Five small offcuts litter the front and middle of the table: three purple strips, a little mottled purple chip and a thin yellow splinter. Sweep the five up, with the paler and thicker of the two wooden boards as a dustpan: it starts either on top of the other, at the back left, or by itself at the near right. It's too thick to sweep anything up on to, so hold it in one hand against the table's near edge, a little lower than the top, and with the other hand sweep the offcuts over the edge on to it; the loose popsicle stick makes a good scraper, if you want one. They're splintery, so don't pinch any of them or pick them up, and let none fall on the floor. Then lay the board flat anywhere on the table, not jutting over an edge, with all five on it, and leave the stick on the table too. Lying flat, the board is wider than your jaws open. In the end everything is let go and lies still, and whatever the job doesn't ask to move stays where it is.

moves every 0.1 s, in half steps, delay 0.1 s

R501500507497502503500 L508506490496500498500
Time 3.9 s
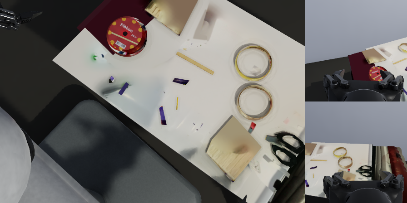C576 R557742260536562570589500454090e468671142 L436738373570557542552498415090e338696267

R501500516491504505500 L515510481490502495500
R498494537487506509489 L530520465482502492492e489492515
R497492551484508512488e605540500 L539530454476504489492e486490521
R500486554488504508491e616522497 L533530456479504492493
R495490554485500508489 L532530458479502492491
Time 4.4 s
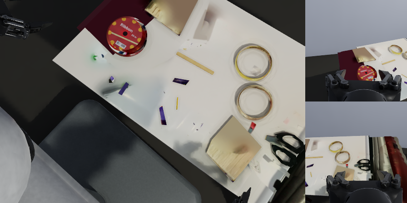C576 R557743264536572559584502446080e482676143 L443743366575558533550484415083e337695269

R497494551481504509491 L541528452476504489492e487496525
R492496551481500509494e698456534 L536526456478504490494e480488532
R493494552481498509489e690464560 L532532455479504492491
R499494552480502510491 L539534448475504490492
R504492553483502508493 L538530452475504490494e488498535
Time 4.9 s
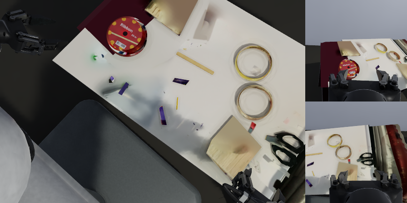C576 R556744274530585544579503439066e524668151 L452750355580556520546464419071e335695274

R506494551481502506490e669384624 L539528454476504489491e482492546
R506498548478504509491e653358648 L538534449476504492492
R502502541478500506494 L535530455479502492495
R512514535483502502495 L536528456478502490491e495504539
R504536531487504504500 L541530450475504487492e492502553
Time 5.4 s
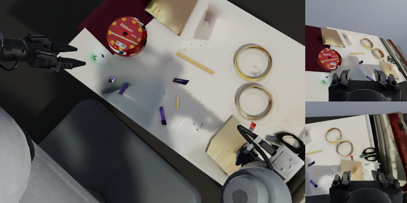C576 R556744284524593529575502433053e559645179 L461757343586551507539444427060e335698280

R499544525488504505500 L535534452478506490494
R496556520490502504500 L533530456479504492492
R496566520493504504500 L535526458479502492492e507516537
R491578514491504505500 L536526456478502490494e505512544
R494554508494502503500 L521522470486504496500
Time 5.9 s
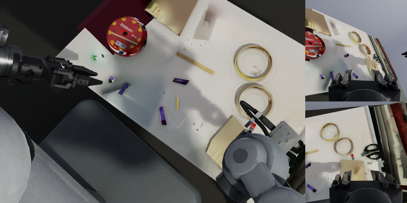C576 R556757291521596521571500429051e568636203 L471763332590543495532428439047e335701289

R494554508496502504500 L521522470486504494493
R492562515496504504500 L530522465482504492493e514520528
R494574514494506505500 L535528458478502490495e517524531
R492548510496502504500 L520518474487502495500
R495542507497502503500 L511514485493502498500
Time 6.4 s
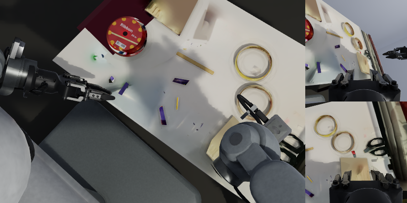C576 R555771294518597516568500426051e572640218 L478769324592536487525417449040e338705296

R495544513497504503500 L509506492496500498500
R494548508496504504500 L509506489494500497500e499498525
R492538510 L508504490e497496532
R495530507 L503506494497502500500
R495524507499502501500e501524513 L505502493
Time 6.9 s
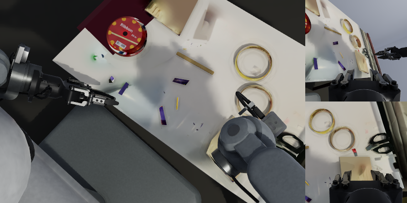C576 R554781296517598514566499425051e572645226 L480771321593534485523415453040e338705300

R498514504e501520504 L503502497
R497512503 Le498496518
R499512501 Le496494522
R498514504499500501500
R498512504
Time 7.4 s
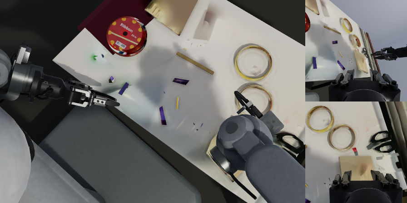C576 R554784296516598513565499424051e573648228 L480771321593533485523415453040e338705303

R497512506
R496512504499502501500
R498508504 Le498494515
R500504503e500512494 Le498494515
Re500510492
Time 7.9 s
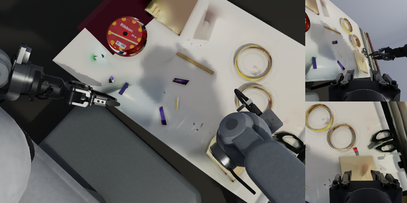C576 R554787297516598512564499423051e573649230 L480771321593533485523415453040e338705304

hold
hold
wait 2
R508508506 L506506492496500498500
R516518515 L514510482493502498500
R530532527 L526518466487502495500
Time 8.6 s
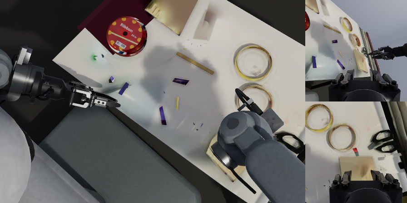C576 R555788298516598512564499423051e573651230 L481772320593533484523414454040e339706304

R538542536 L535524458485502492500
R534536529 L529524463486502494500
R526534525 L529526463486502494500
R521536524 L536528456483502494500
R519530518e497528511 L532526458486502494500
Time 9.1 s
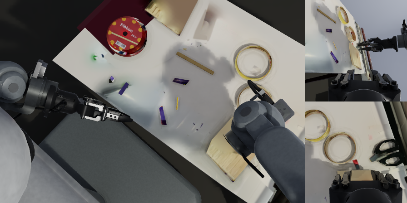C576 R563796305516598512564499423051e572655236 L489777311594525479516408465040e346713302

R508526509e498526504 L532526461486502494500
R500526503 L536532456483502494500
R499520501 L530524462487502495500
R496512501 L527526462487502495500
R493510498 L536528456483502494500e547532498
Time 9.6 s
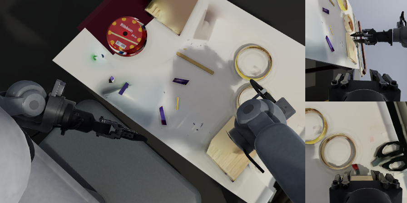C576 R565802306516598512564499423051e571660238 L497783300595517475511403477040e356722298

R492508497 L532528458485502495500e543528499
R486504494500496500500 L532528461486504494500
R482502492500492500500 L536532456483502494500
R483502491 L532528461487502495500
R481500488500492500500 L526534466489502497500
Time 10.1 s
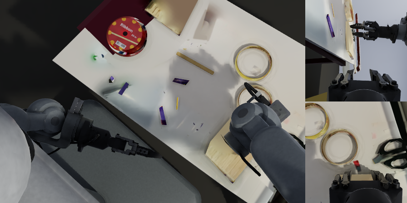C576 R563803305516598512566499425051e571661238 L506790289595507471504401490040e368729297

R475500487500488500500 L533538470487502495500
R464500481500482500500 L534546469489502497500
R460498477500478500500 L528552477493502498500
R459498472500480503500 L519546485494500500500
R462500473500480503500 L515536489
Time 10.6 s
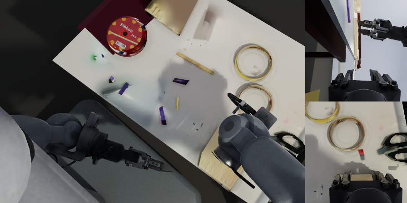C576 R555804301514598515576499435051e572660237 L513799283595501469500400498040e382734296

R470500476500482500500 L507520493497500500500e523506520
R473500476500486500500 L503508497e510502526
R482494486500490500500e502500485 L504502496
R490488495500494500500 L510500493
R494472514501490501500 L523498493
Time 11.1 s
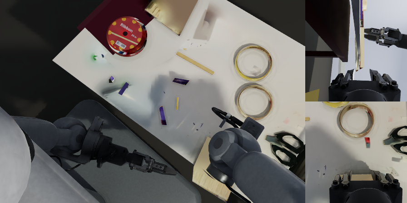C576 R549803296512598516584499446051e572658234 L515803282595500469500400500040e387736298

R494454527501486501500 L530498489
R495444548503476500500 L525498491
R489444556504468499500 L516500494e513502515
R486462559504462499500 L509502498e507500520
R483480550506462500500 L502502496
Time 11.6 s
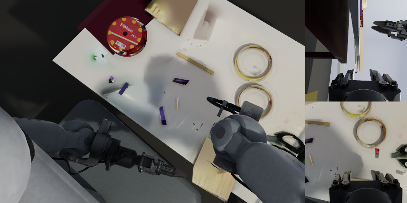C576 R547793304507598519593500464051e572653235 L521803280595500470500400500040e391736299

R488492546504462499494
R488498543503462500494
R488498546503462500493
R491498543501464499500 Le499500517
R488498543501464499495 Le502500520
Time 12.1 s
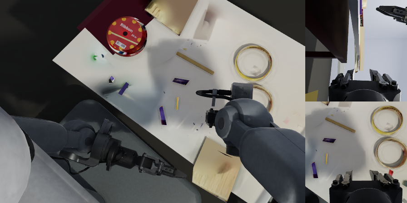C576 R542792315499597523600502497044e571649243 L521803280595500470500400500040e391736300

R486498547504462499500
R488498546504462499500
R488498543503462500500e480476558
R488498546503462500495e477476564
R492498548503460497495
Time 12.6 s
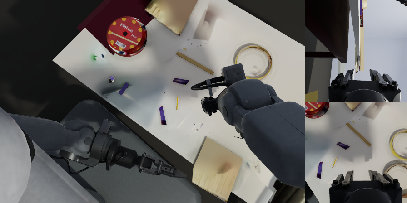C576 R538792326490597524595503531039e568646254 L521803280595500469500400500040e391736302

R489498545503462497494 Le502498520
R488498543503462497500 Le502498520
R486498545503462500495
R486498547503462500500
R489500548504462499500
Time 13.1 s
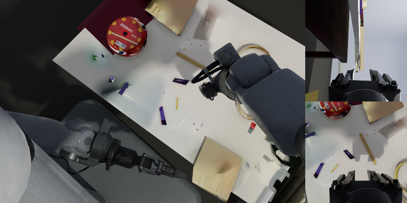C576 R534791337482596522579501561032e562644267 L521803280595500469500400500040e391736305

R485502546504462499500
R485504543501462499495
R484504542501464499495 Le502498517
R487512539501474499500e486534523 Le503498519
R489520529500484500500e494542511
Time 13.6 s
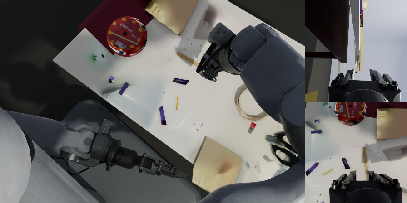C576 R531791348476596517555499583026e556646277 L521803280595500470500400500040e391736306

R488516519501492501500
R492516512
R491516511
R492516510e502530496
R491512508e506530492
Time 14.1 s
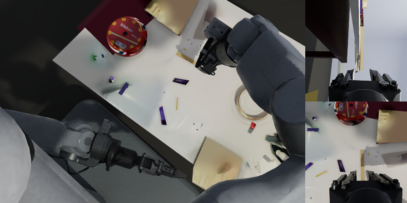C576 R530795352476596516550498586026e555652279 L521803279595500469500400500040e391736307

R493510507 Le503498516
R496508504 Le503498516
R496508504
R494508505
R494510505e502524493
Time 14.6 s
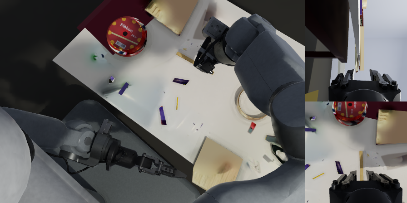C576 R529798353475596516551498586026e555657278 L521803280595500469500400500040e392736308

R496506504e505520490
R496502501
hold
hold
hold
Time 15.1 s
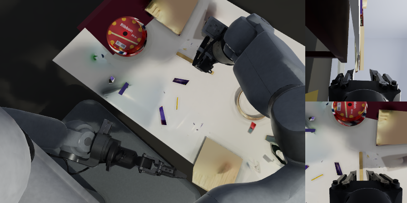C576 R529799354475595516550499586026e555659277 L521803280595500469500400500040e392736308

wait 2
R500502500 L507500499
R499504501 L513500496
R499510501 L526498490
R497514503 L533498486
R497510503e502522493 L525498488
R497510503e505524490 L519500491
R498510504 L517502492
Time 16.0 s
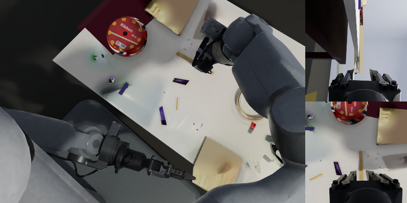C576 R529801354475596516550498587026e555662277 L526803278595500470500400500040e396737307

R501510501 L520498493
R500506500 L513500494
R497504503 L510502493500500500495e515500511
R497506503 L510500493500500500495e514500512
R497506503e503518492 L509500492
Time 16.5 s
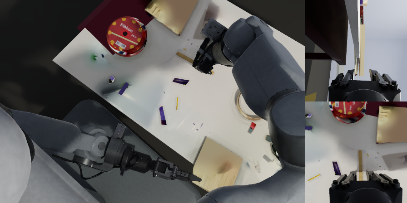C576 R529802354475596516551499586026e555664276 L530803277595500470500400500037e400737308

R497506500e503518489 L506502497500500500489
R497506500 L503500497500500500489
R500506500 L501498499500500500481
R500506500 L501498499500500500486
R499504501 L501498499500500500485
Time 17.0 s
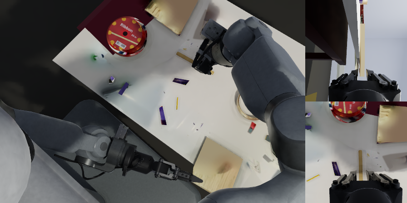C576 R529804354475595516551499586026e556667275 L531803276595500470500400500019e401737308

R499504501 L501500499500500500492e506498513
R497504500e502514493 L501498499500500500490e508498515
R499504499e502516490 L500498497501502499490
R497504497 L500500500499500499490
R497504497
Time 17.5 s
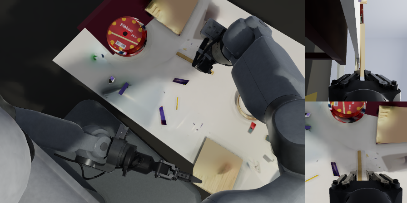C576 R529804355475595516550498586026e556668274 L531803276595500469500400500011e401737310

R499504496
R499504496
R499504496
R499504496
R499504496
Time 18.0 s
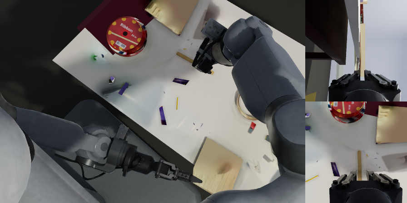C576 R529804355475595517551498586026e556669274 L531803276595500470500400500011e402737310

R499504496
R499504496
R499504496
R499504496
R499504496
R499504496
R499504496499500501493 L501496499
R499504496499500501493 L501494499
R500504497500500500485 L496488496
R500504500500500500488 L489488491
R500502500500500500484 L474488489
R503502500500500500490 L461488490
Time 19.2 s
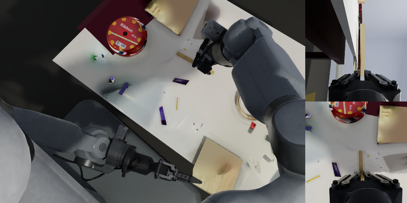C576 R529804354474595516551499586009e556669274 L530800275595499470500400500011e399736311

R503500500500500500493 L443496503501502501490
R503498500500500500493e503512489 L434498511
R499492499500500500493e508506485 L428500519500504500490
R493484498 L427498518
R493484501 L456500511
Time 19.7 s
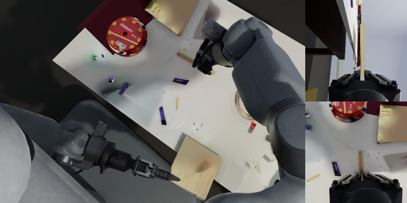C576 R529804354474595516551499586008e557670273 L515800278595500468500400500011e387734314

R474472502501502499492 L456500508
R453462496 L444496516500502500490
R452466498 L450504516
R452476498503502503492 L458502514
R444480494501506501492 L457494509499502499490
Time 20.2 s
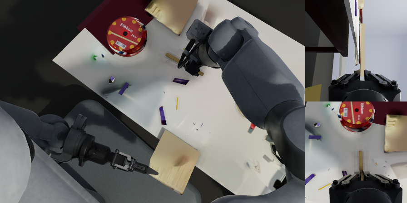C576 R521799352476596516552499585008e558667272 L503800281594500467500400499011e378730318

R432480491 L448502514
R428484492501502501492 L451502515500502500490
R427490494501504501492 L454498512
R418494490 L451502515500504500490
R418498493500502503492 L448502514
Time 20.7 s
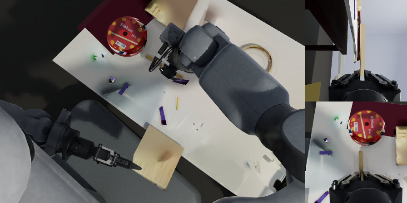C576 R506797349477596517556498583008e558668271 L492799284594499466499400500011e372727320

R418498499500504503492 L448502514e467484500
R419498500e479500533 L450502510e468486494
R428506503501502501492e473498538 L443502517500502503490
R437512505 L434500522
R456508502 L454502518
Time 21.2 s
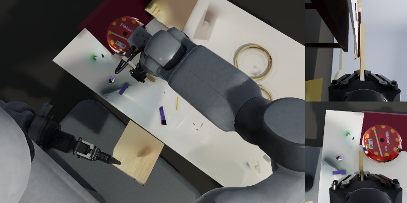C576 R489799349477595519559498581008e553671277 L479800288593500464500400500011e365723322

R466512501500500503492 L459504518
R475516509e479500524 L451502526
R477516507e479496527 L436512539
R486510505 L441512542
R497500508 L447510543
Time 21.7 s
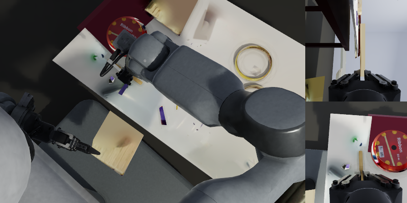C576 R482803349476595518559499581008e549673281 L466800295593499463499400500011e360719325

R497498506 L446510541e486490499
R497498503 L444510543e487492498
R497496503e495484513 L447510540
R497496503e494482514 L462510529
R503494506 L472510523
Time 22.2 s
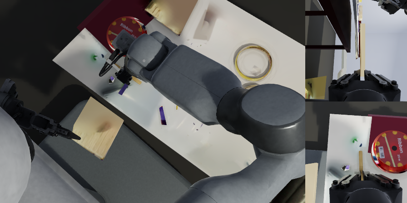C576 R481804349476595518559499581008e548673283 L454801304593500463500400500011e358717326

R498496504 L476510521
R500496503 L479512519
R500498503 L489516512
L498518507
L501516504
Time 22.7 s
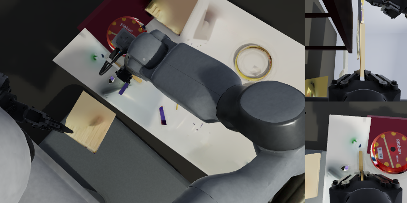C576 R481803350476595519559499581008e548671284 L450804308593500464500400500011e359718327

L500512506
L503508506
L503504506
L504502504
L504502507
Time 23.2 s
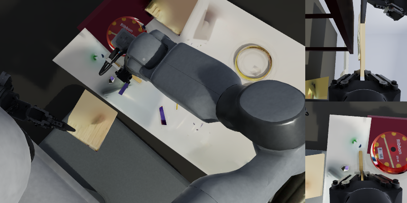C576 R481803350476595519559499581008e548671284 L451806310593500464500400500011e362720327

L504502504
L501500504
L501500501
hold
hold
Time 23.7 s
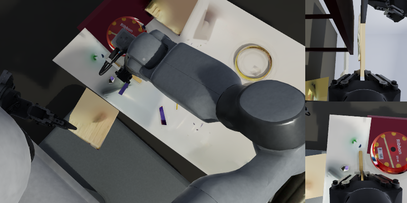C576 R481803350476595519559499581008e548671284 L452806311593500464500400500011e362720327

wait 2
R501500499
R503502497
R504504496500502500492
R507506493
R503506489
R501506486e500494503
R494504481e500494503
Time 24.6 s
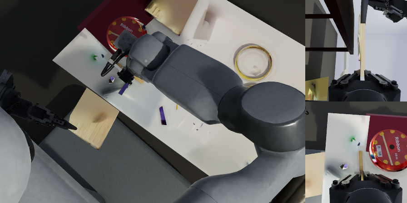C576 R483804349476595519560498580008e548671283 L452806311593500463500400500011e362720327

R490504477
R475504461
R467504449
R454504434
R450504430
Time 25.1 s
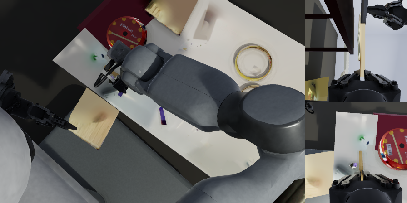C576 R479804343477595520560497580008e549671282 L452806311593500463500400500011e362720327

R450504432e499508499
R454504437e496504504
R463504444
R467504449
R468504453
